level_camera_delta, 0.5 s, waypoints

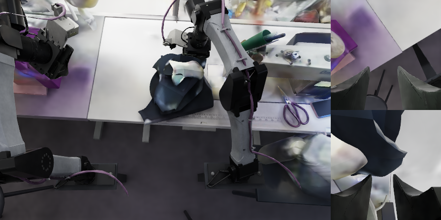R 148 700 481, -7 99 11, 7 -11 99, 32. L -311 533 322, 20 88 43, 77 13 -62, 41. Camera 818, 0 94 33, 100 0 0

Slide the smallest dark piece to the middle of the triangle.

R499507494501499497499 L501500500500500500501
